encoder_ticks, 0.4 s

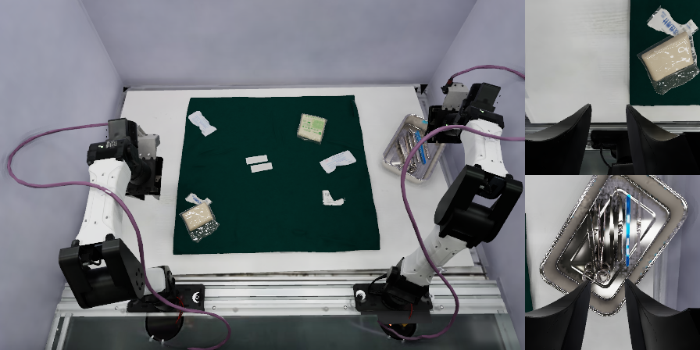R joints -25 103 88 -37 -16 -19, 427 -463 153, 64 0 -77, -1 -100 0, 37. L joints 9 76 68 -65 2 9, 242 346 152, 28 0 -96, 0 -100 0, 38. Camera -161 42 963, 49 0 -87, -1 -100 0
1759,3217,3046,1629,1869,1837,37,2155,2909,2818,1310,2073,2154,38

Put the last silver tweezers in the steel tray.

1760,3209,3045,1643,1861,1834,37,2155,2909,2818,1310,2073,2154,38
